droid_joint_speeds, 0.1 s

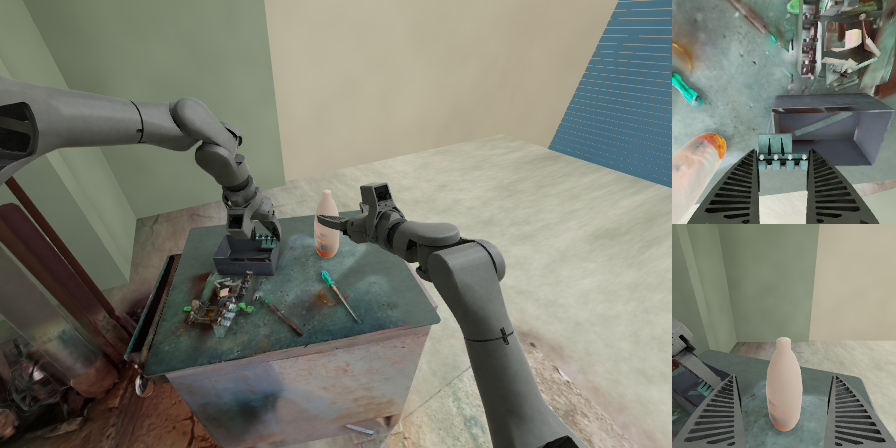R joints -43 -4 -16 -126 2 -61 12, 661 8 220, 83 44 -34, 47 -88 0, 118. L joints -53 42 120 -76 40 -43 -34, 679 228 121, 37 -5 -93, 6 100 -4, 66. Base. Camera 54 24 622, 81 0 -59, 0 -100 0

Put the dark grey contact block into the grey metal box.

[0.00, 0.00, 0.00, 0.00, 0.00, 0.00, 0.00, 0.00, 0.10, 0.09, -0.02, 0.41, 0.51, -0.14, 0.38, 0.50, 0.000, 0.000, 0.00]
